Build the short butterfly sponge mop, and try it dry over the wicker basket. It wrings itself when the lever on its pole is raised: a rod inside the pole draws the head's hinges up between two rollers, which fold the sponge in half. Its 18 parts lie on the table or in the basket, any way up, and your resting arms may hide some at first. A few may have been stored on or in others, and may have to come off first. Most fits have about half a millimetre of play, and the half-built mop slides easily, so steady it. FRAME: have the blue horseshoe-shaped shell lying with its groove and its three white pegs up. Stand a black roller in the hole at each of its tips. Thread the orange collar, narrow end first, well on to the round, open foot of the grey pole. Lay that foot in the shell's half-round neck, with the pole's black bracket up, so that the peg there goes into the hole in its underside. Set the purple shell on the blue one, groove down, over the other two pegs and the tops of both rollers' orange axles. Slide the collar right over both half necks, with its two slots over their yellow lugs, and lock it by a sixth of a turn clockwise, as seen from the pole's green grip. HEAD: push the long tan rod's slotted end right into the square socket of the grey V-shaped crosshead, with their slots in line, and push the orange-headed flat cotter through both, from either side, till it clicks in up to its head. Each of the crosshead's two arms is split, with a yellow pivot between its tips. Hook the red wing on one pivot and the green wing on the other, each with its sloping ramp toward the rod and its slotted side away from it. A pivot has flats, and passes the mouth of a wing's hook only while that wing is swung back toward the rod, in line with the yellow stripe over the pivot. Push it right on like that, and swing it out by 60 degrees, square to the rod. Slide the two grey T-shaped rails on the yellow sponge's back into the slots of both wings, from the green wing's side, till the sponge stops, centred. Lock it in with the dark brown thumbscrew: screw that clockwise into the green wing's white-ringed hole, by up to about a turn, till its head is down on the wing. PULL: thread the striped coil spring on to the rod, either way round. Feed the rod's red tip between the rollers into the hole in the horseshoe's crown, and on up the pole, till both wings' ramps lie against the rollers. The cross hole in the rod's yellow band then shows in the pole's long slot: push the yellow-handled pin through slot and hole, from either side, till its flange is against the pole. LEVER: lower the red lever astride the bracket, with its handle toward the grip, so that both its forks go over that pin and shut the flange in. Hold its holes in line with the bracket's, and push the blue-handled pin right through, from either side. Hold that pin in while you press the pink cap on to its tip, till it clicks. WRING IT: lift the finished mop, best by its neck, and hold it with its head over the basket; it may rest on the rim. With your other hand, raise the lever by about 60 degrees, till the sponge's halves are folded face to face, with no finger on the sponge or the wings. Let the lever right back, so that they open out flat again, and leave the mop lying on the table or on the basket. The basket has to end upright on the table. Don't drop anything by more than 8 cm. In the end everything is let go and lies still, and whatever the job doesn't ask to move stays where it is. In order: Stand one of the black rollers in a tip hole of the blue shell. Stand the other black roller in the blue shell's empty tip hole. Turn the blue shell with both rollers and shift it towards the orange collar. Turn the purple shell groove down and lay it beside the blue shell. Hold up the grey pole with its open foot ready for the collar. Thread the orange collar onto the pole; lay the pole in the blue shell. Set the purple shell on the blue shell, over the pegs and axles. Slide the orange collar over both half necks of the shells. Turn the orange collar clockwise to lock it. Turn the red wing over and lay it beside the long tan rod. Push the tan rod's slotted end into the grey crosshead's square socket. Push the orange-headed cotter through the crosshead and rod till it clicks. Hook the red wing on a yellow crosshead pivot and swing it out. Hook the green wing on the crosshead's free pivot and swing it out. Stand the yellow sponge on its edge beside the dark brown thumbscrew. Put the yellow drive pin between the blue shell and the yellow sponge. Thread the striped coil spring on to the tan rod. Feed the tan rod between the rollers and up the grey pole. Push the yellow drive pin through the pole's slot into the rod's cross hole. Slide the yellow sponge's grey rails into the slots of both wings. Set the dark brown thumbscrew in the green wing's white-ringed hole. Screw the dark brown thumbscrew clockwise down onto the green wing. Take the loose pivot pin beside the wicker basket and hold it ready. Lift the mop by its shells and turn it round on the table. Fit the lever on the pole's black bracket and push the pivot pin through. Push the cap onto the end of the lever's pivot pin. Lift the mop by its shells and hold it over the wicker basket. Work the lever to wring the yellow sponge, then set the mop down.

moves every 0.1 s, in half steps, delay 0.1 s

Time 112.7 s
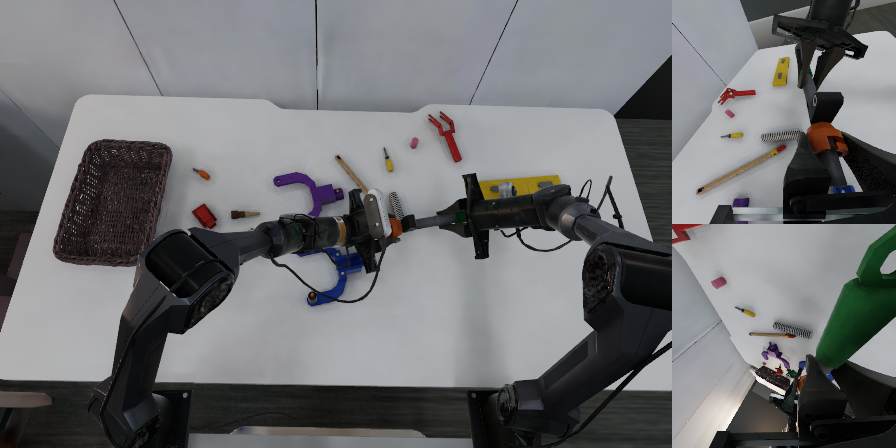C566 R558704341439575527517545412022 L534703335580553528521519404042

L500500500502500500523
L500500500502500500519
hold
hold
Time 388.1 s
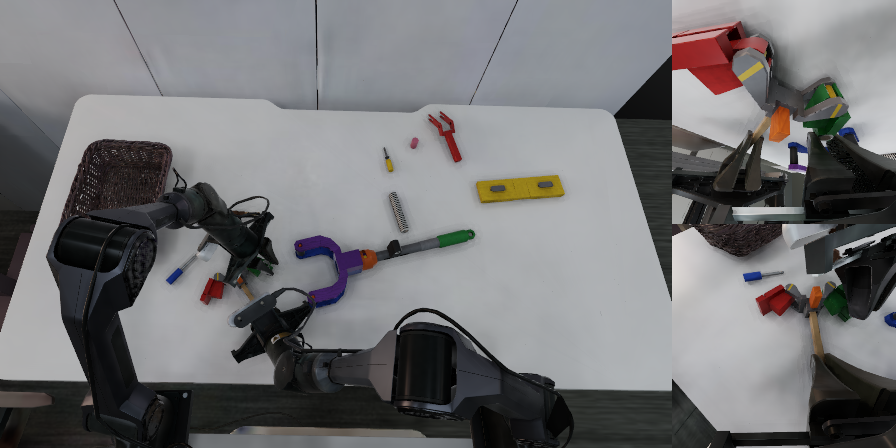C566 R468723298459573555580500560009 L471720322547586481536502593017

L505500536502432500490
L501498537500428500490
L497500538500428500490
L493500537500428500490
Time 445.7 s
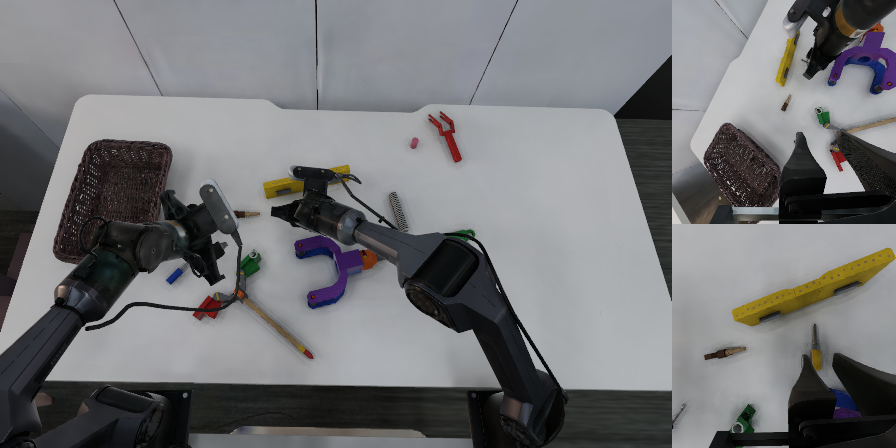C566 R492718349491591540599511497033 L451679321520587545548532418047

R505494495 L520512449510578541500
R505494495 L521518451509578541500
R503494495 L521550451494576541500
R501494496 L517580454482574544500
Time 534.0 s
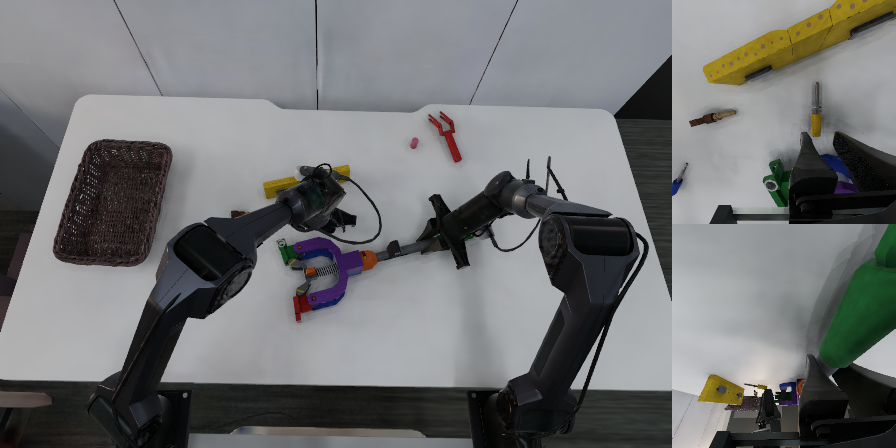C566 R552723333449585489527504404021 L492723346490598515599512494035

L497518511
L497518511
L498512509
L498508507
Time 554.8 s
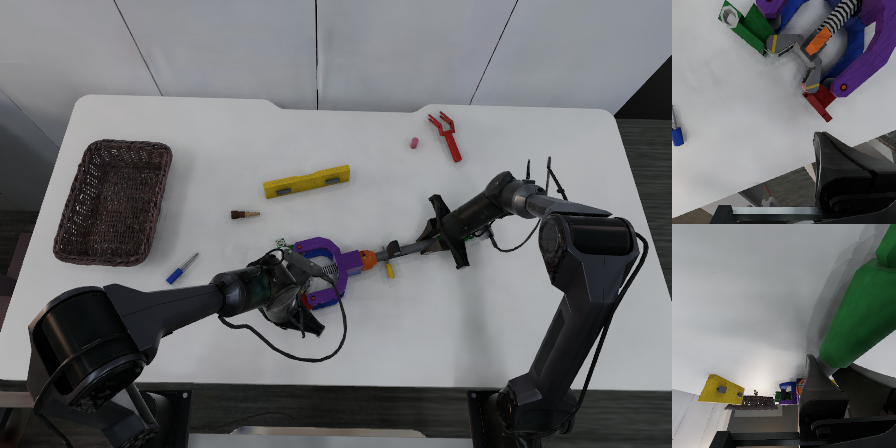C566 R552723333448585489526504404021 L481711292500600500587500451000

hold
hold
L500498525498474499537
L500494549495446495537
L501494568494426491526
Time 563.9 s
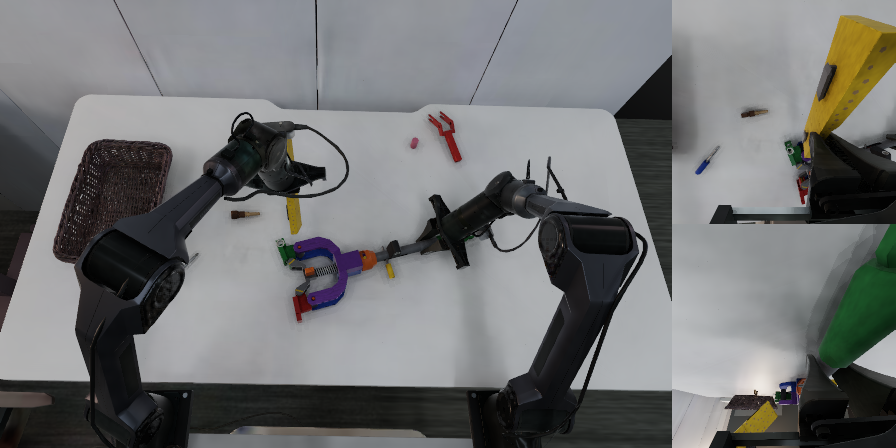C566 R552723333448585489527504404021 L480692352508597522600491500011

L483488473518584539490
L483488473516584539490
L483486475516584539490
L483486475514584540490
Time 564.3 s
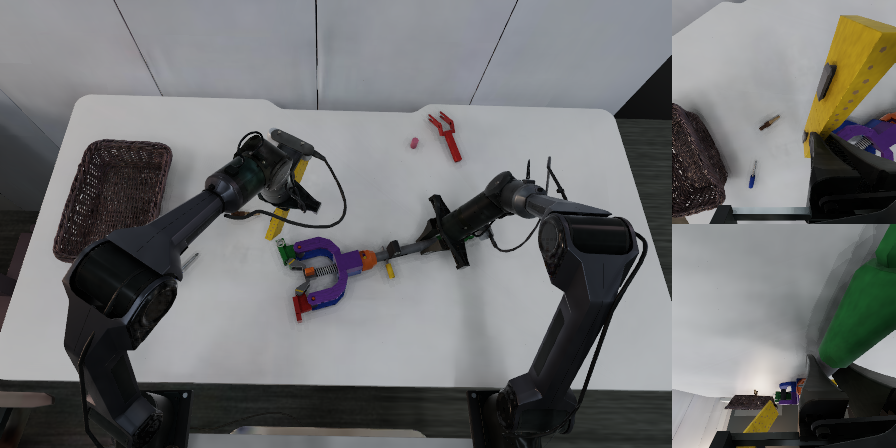C566 R552723333448585489527504404021 L478692346500597526588512455011

L483486475512584538490
L485486475512582538490
L485488475510582541490
L485488475510584541490
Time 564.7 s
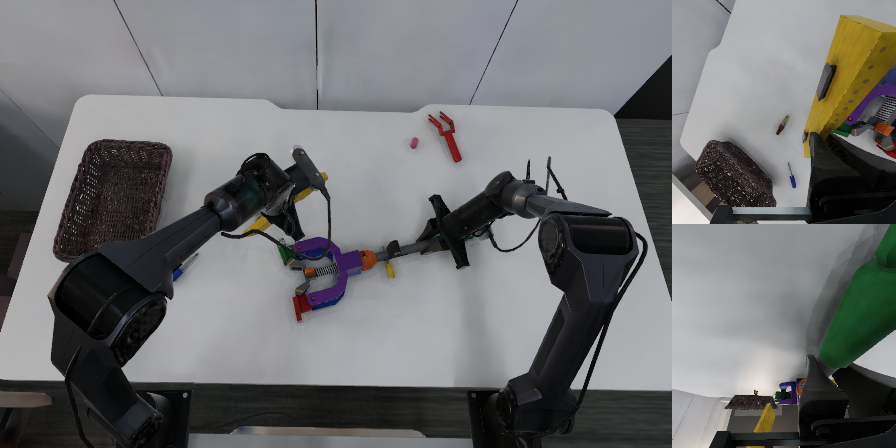C566 R552723333448585489527504404021 L475692340494595531555529421011

L486488477509584541490
L486488477509584541490
L486490477507582542490
L485492475505582542490
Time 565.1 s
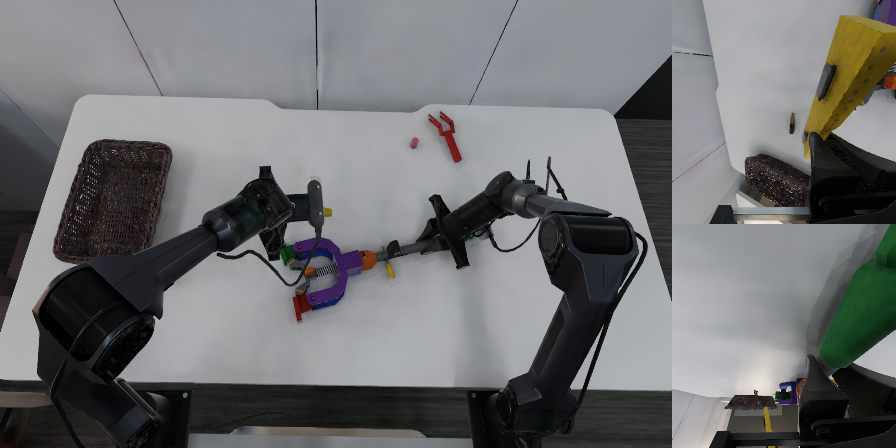C566 R552723333448585489527504404021 L471692335490593536507537407011

L485494475505582544490
L487494474503582545490
L488496476503582545490
L488496476501582545490
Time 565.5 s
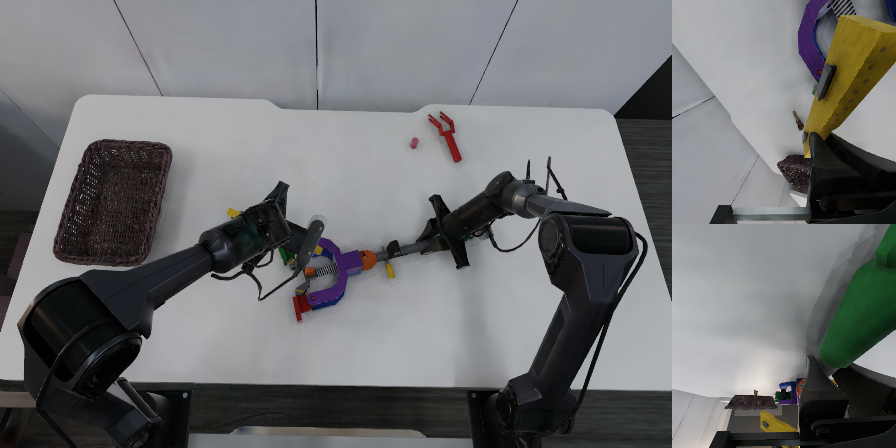C566 R552723333448585489527504404021 L469693331486590541458532415011

L486500477501582545490
L485502475499582546490
L486522477497578546490
L486540477497576546490
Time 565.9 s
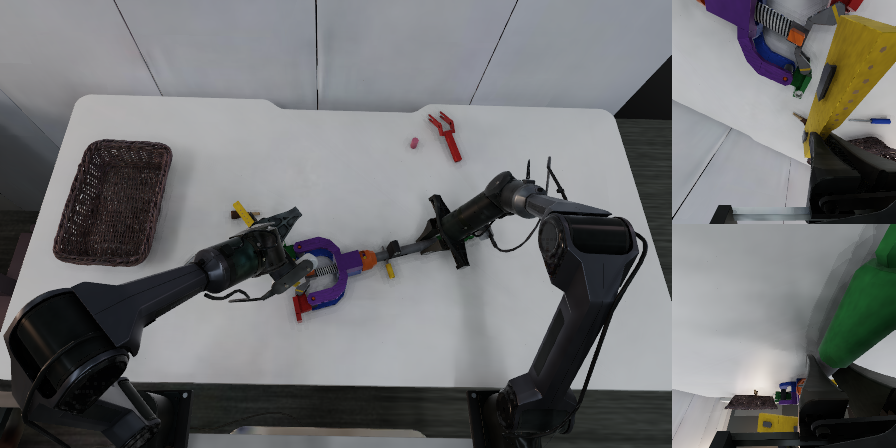C566 R552723333448585489527504404021 L466694327485588546419516443011

L493572487500554533490
L501602496501532520490
L518592506502514510490
L534566510503506503490
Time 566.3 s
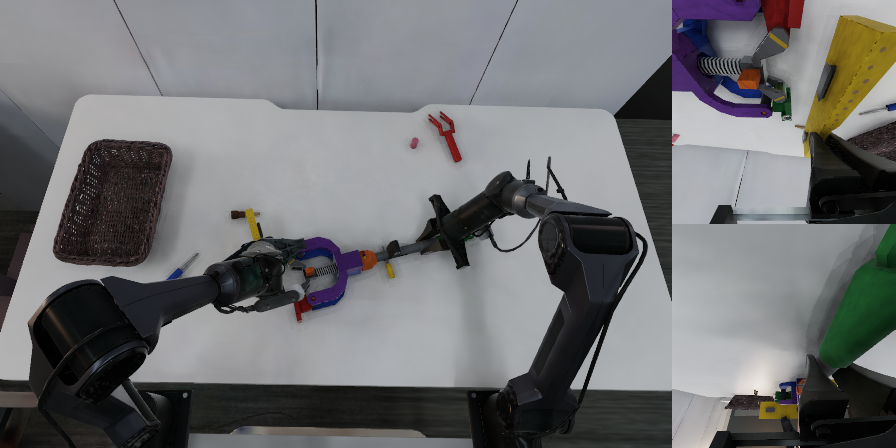C566 R552723333448585489527504404021 L465707325484586548405500468011

L525530510
L517506510
L508496508
L503496505
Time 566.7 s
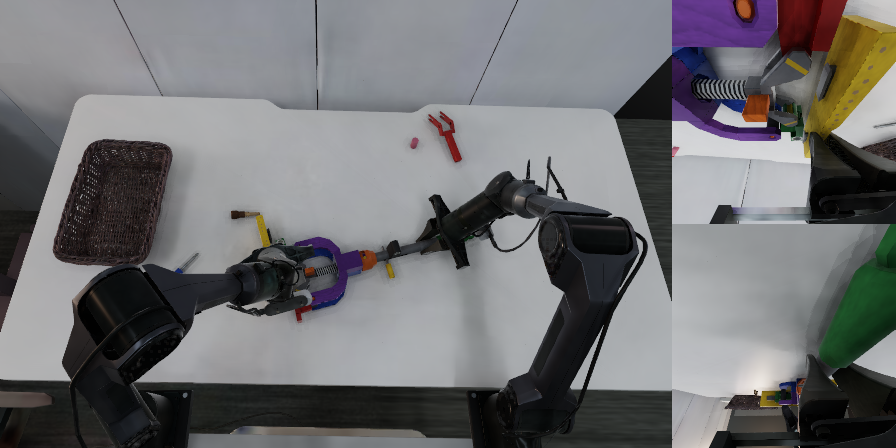C566 R552723333448585489527504404021 L468713325484586549405500469011

L503496503
L501496504
L501496504
hold
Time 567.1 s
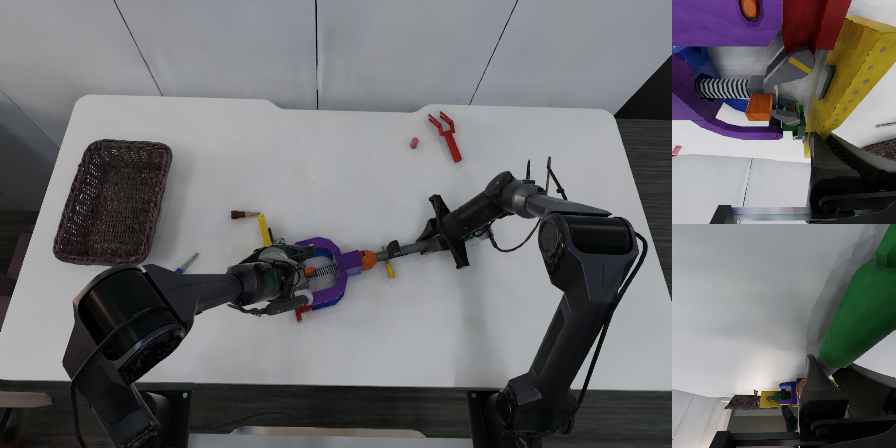C566 R552723333448585489527504404021 L469713326484586549405500469011

hold
hold
hold
hold
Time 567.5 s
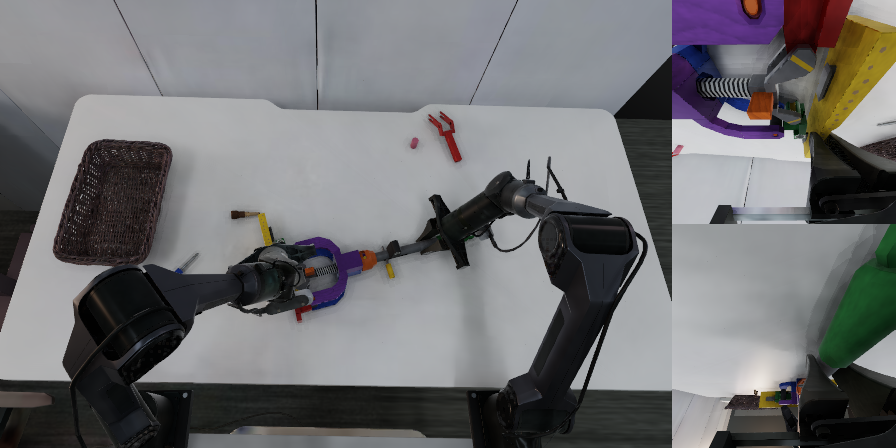C566 R552723333448585489527504404021 L469713326484585550405500470011

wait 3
L505504503499502496490
L510506506498502492490
L515508509499502490490
L518506508499502490490
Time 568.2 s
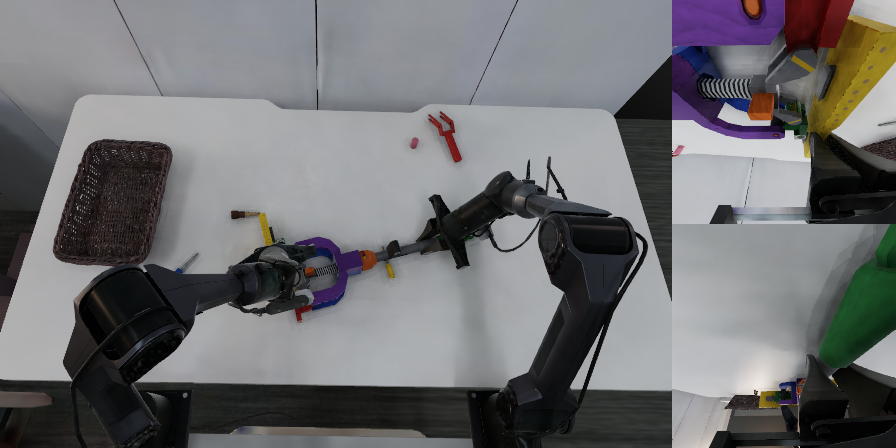C566 R552723333448585489527504404021 L469713326485585550404501470011

L520502505500502494490
L516502504
L509502502
L504502499
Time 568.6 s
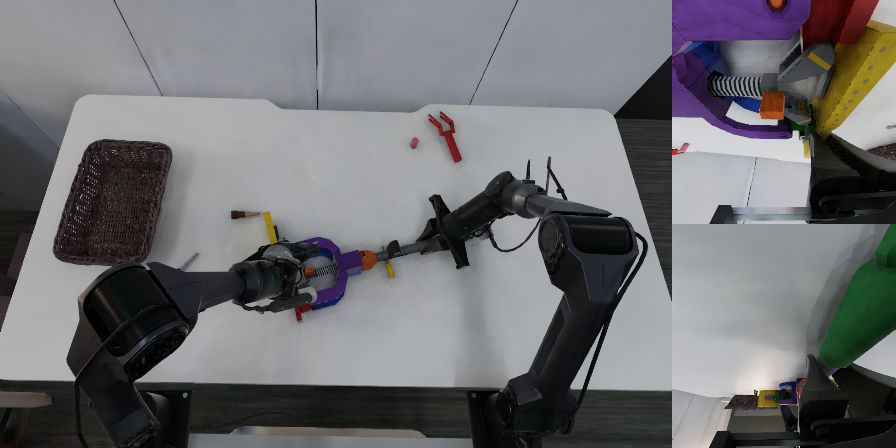C566 R552723333448585489527504404021 L471714327488586550404503471011

L504500499
L504500499
L504500499
L504500499
L504500499
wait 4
L503500497
L507502494498498499490
L508502490
L511500485
L510500483
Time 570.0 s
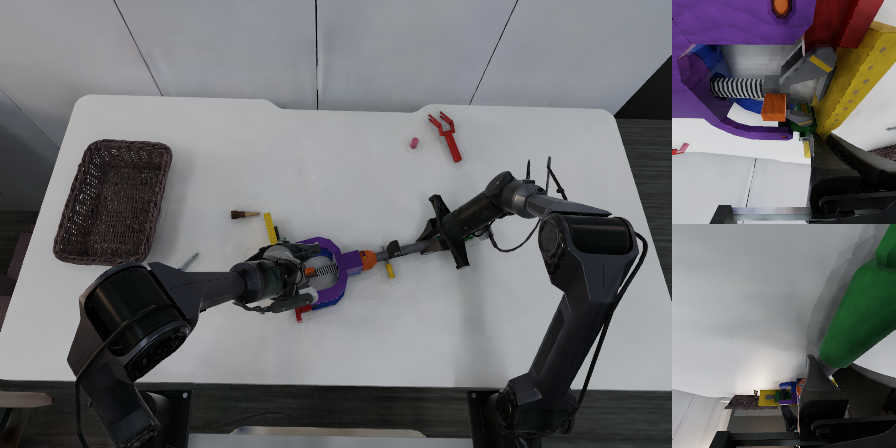C566 R552723333448585489526504404021 L472714327488586550405504470011

L512500482
L509500485
L507500488
L506500490
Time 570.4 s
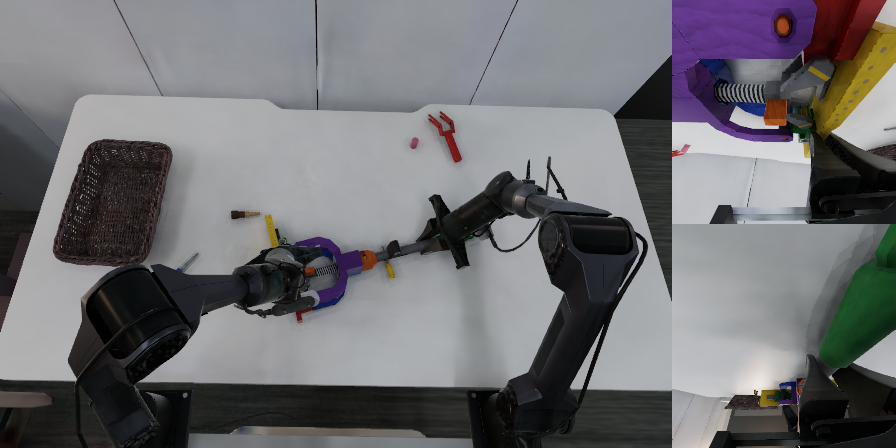C566 R552723333448585489527504404021 L472714326487586550405503470011

L506500492
L506500492
L506500492
L504500493
L505500495
L503500497
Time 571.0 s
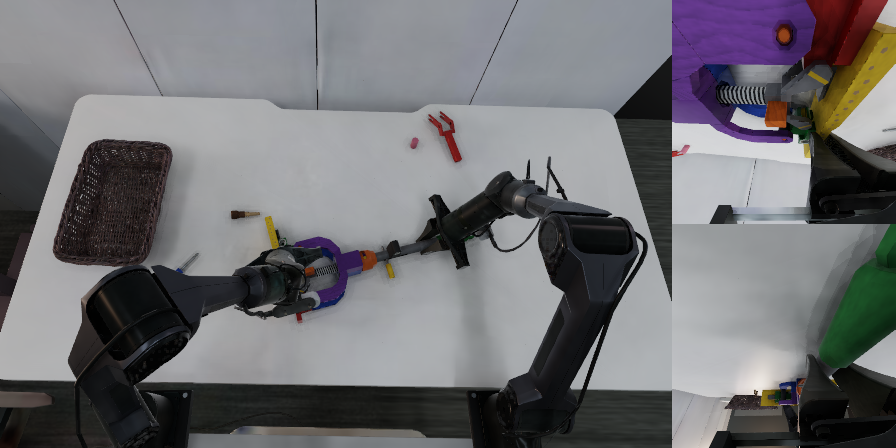C566 R552723333448585489527504404021 L472714325487586549405503470011

hold
hold
L505500495
L508500490
L507500486
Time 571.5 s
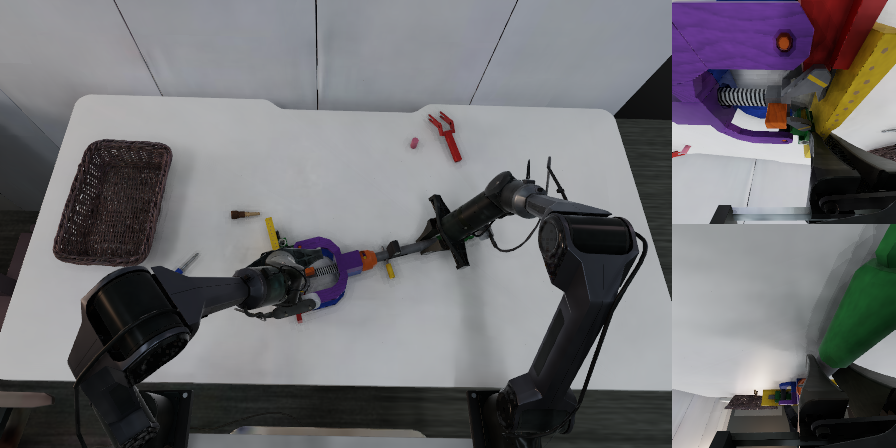C566 R552723333448585489527504404021 L473714324487586549405503470011

L507498488
L506496490
L506496490
L504498493
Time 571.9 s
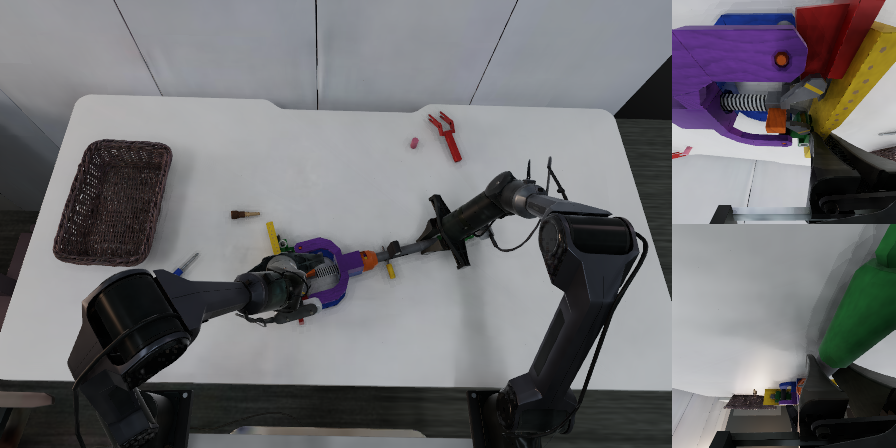C566 R552723333448585489528505404021 L473714322487586549405503469011

L505498495
L503498497
L504498499
L504498499
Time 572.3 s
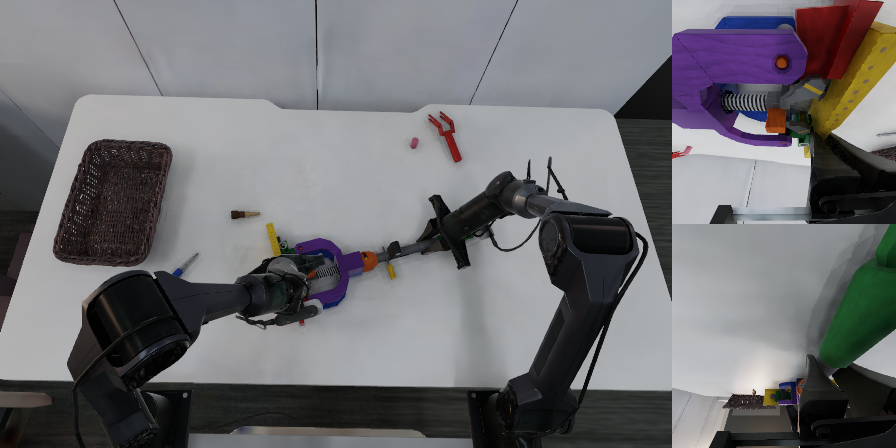C566 R552723333448585489528505404021 L474714321487586549405503469011

L504498499
L504498499
hold
hold
hold
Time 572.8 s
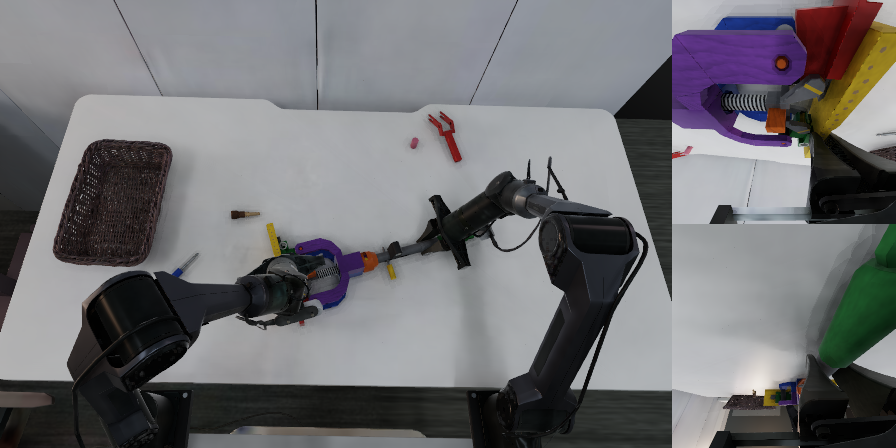C566 R552723333448585488528504404021 L474714321487586549405503469011

hold
hold
hold
hold
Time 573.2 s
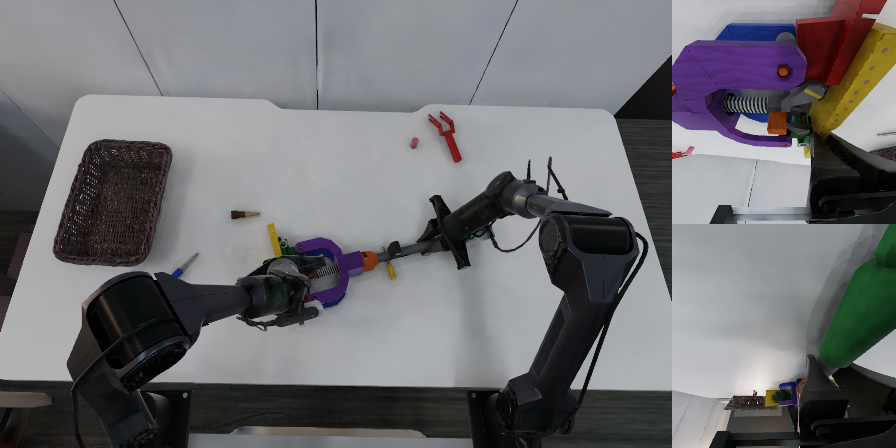C566 R552723333448585488527503404021 L474714321487586549405503470011

L500498506500496500490
L500498508
L502496508500494500490
L502496508500494500490
L501496506
L500496502
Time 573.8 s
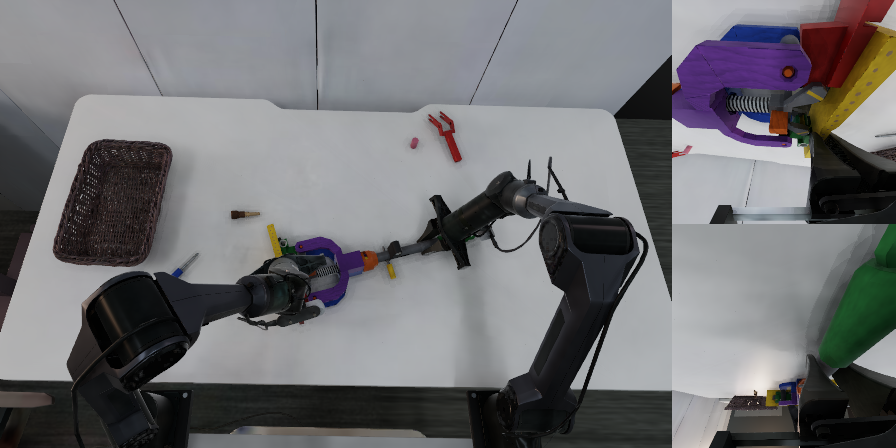C566 R552723333448585488526503404021 L474714320487587548406504467011

L502498500
L501500498
L503500495
L502500493
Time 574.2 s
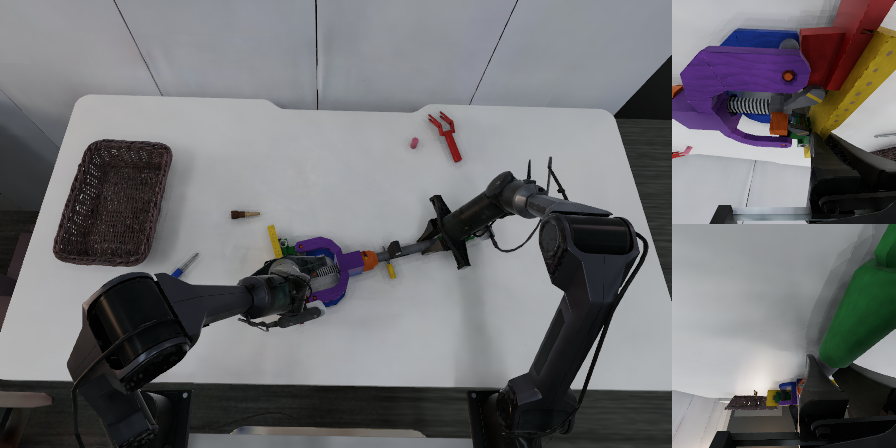C566 R552723333448585489527503404021 L475714320487586548405503468011

L503500495
hold
hold
hold
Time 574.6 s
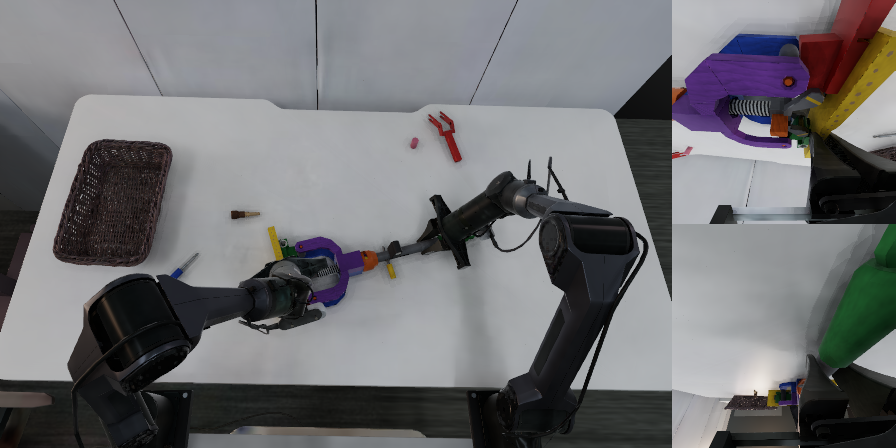C566 R552723333448585489527504404021 L475714319486586548405503468011

hold
hold
hold
hold
L501500496
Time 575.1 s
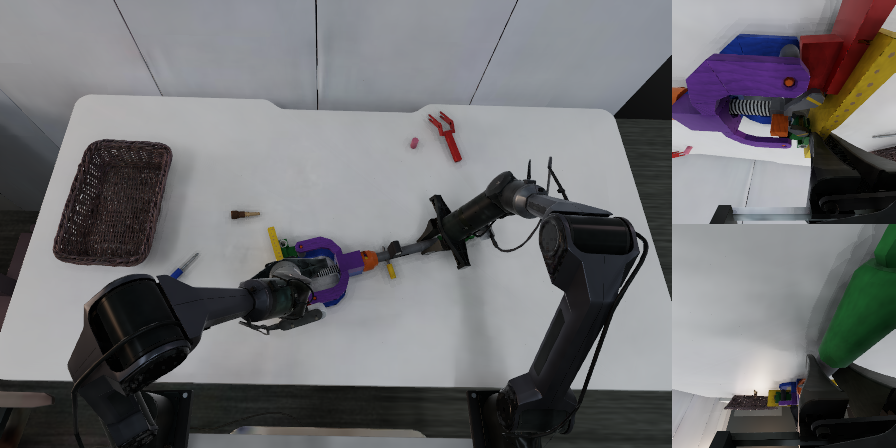C566 R552723333448585489527504404021 L475714319486586549406503467011

L503500489
L504500484
L505502480500502500490
L504502484
